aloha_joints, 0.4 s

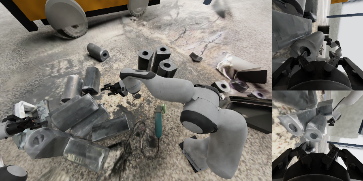R joints 25 36 5 -90 94 134 104, 644 120 253, 16 93 -34, 8 33 94, 85. L joints 30 49 13 -70 -65 64 -5, 601 575 253, 6 -96 -26, 6 -26 96, 85. Camera 211 25 911, 46 -19 -87, -40 -92 -1
[0.532, 0.851, 0.226, -1.228, -1.138, 1.125, -0.093, 1.00, 0.436, 0.632, 0.092, -1.577, 1.647, 2.345, 1.817, 1.00]

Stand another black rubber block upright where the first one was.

[0.544, 0.858, 0.223, -1.290, -1.167, 1.149, -0.092, 1.00, 0.463, 0.748, 0.121, -1.443, 1.701, 2.364, 1.774, 1.00]
